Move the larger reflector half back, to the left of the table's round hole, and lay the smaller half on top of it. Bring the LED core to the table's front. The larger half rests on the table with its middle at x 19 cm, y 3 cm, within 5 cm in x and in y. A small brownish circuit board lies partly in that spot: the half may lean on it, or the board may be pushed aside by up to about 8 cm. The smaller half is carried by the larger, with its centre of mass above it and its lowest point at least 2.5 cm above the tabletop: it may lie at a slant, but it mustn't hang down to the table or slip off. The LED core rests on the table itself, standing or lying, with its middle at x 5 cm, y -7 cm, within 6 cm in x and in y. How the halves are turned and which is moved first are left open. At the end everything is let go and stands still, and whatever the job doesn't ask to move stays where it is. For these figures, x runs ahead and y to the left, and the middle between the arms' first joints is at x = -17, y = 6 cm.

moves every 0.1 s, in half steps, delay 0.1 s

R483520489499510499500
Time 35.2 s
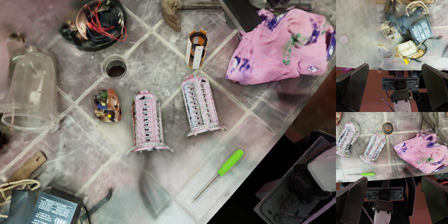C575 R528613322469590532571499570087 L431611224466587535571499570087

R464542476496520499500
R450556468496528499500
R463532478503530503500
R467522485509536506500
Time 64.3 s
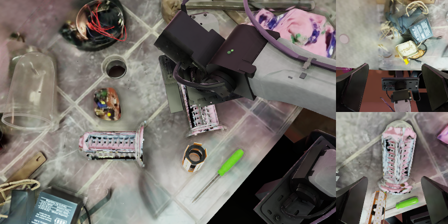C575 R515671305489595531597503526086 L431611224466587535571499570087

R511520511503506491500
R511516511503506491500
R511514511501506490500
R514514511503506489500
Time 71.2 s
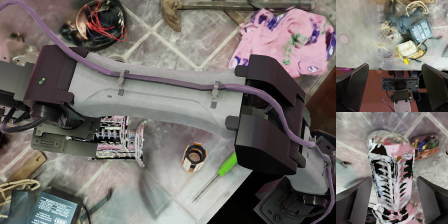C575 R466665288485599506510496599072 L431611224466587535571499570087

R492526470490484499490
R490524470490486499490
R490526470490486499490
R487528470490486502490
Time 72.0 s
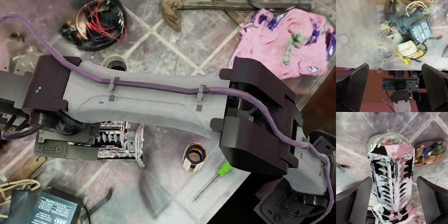C575 R465669287487599505507496600072 L431611224466587535571499570087

R493512473490488502490
R494512475490490502490
R494512475490490499490
R494510475490490499490
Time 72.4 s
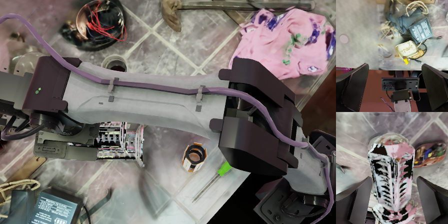C575 R465670287487599505506496600072 L431611224466587535571499570087

R494510475492490500490
R491506475490490502490
R491504475490490502490
R493504476490490502490
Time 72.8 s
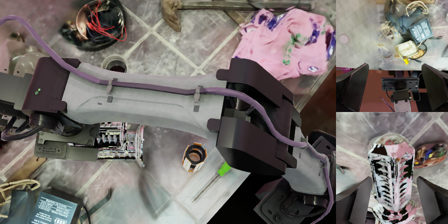C575 R465670286487599505506496600072 L431611224466587535571499570087

R491504475490490502490
R491504475492490503490
R491504475492490503490
R491504475492490503490
R494504475490490502490
R494504475490490502490
R495504479492490500490
R495504482493492502490
R496504485493492502490
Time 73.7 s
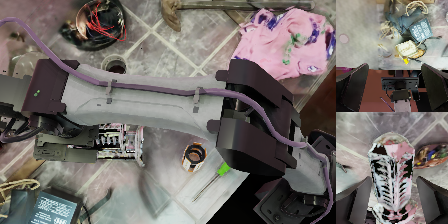C575 R465671285487599503505497600072 L431611224466587535571499570087

R496504485493494502490
R496504485494494500490
R496504485494494500490
R496504485494494500490
R496504485494494500490
R496504485494494500490
R496504485494494500490
R496504487494494500490
R496502490496496501490
R496500496
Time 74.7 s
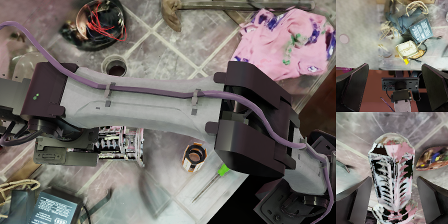C575 R464671283487599501502500600072 L431611224466587535571499570087

R496498499
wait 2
R500506500
R500516500
R501520501
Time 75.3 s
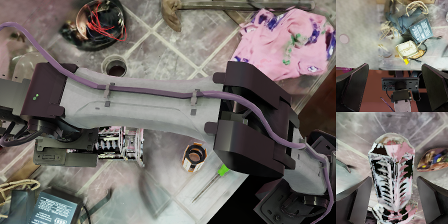C575 R464672283487599500502500600072 L431611224466587535571499570087

R503522500
R501516501
R500512500
R501508501500500500515
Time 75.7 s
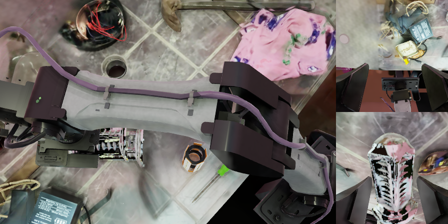C575 R464674283486599500502500600072 L431611224466587535571499570087

R501506501500500500515
R504506501500500500514
R506506500
R506506500
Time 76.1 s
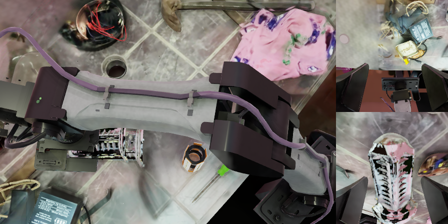C575 R464674283486599500502500600086 L431611224466587535571499570087

R504502501
R504502501
R504468501
R504436501
R501404501
R506386500
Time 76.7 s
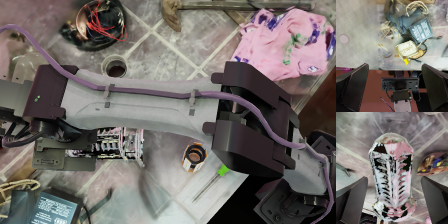C575 R462671284484599500502500600086 L431611224466587535571499570087

R521388498498500493500
R532394495497500486500
R538438495495500482500
R542478494495500479500
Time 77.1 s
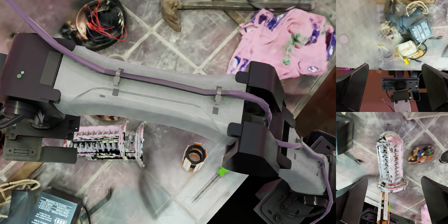C575 R458651284476597502501499600086 L431611224466587535571499570087

R547506492497500477500
R534508497497502483500
R524504498500502489500
R520504500498502490500
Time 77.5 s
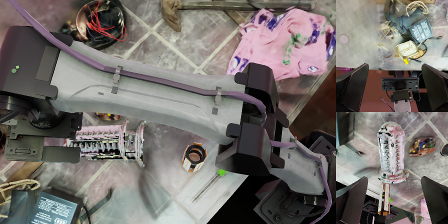C575 R461650284482598500501500600086 L431611224466587535571499570087

R518504498500502492500
R518504498500502492500
R517504500500502492500
R517504500500502492500
R517504500500502492500
R517502500500502492500
R517502500500502492500
R514502500498502493500
